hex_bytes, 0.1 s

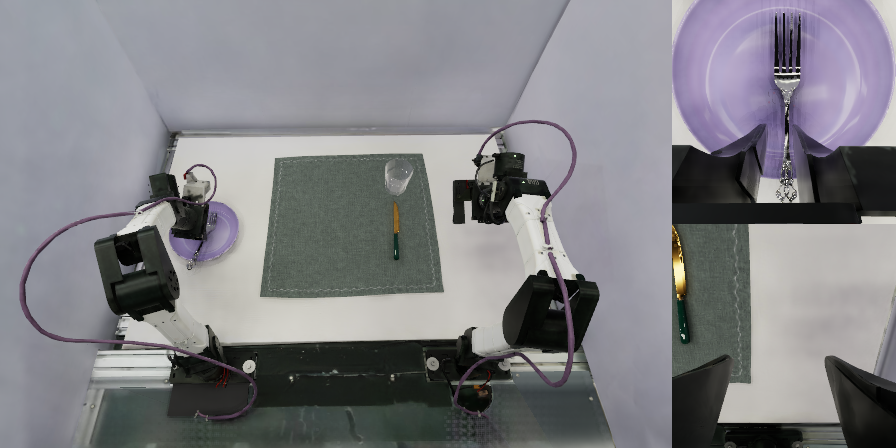R 354 797 493, -1 87 49, 100 0 3, 91. L -385 917 502, 5 91 41, 99 1 -13, 28. Camera 957, 0 86 51, 100 0 0

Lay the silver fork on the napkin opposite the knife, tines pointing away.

80080080080080080001B7F2805806800800800B0E
